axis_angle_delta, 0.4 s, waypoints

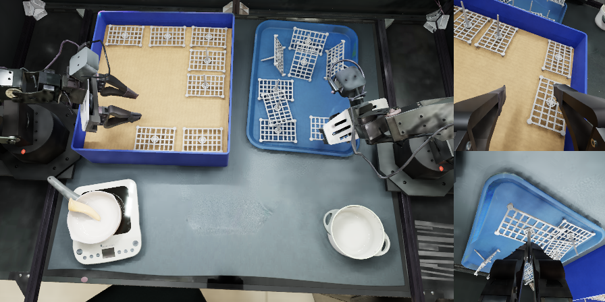R 49 -239 94, 42 20 -89, -47 88 -2, 2. L 47 214 150, 12 -82 -56, -94 -27 20, 53. Camera -277 -1 813, 32 1 -95, 4 -100 0

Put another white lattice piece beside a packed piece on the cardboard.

right position: 1.2 14.5 7.6; rotation: 0.46 0.45 0.77 1.3; gripper: 0.0
left position: 0.0 0.0 0.0; rotation: -0.78 -0.59 -0.21 0.1
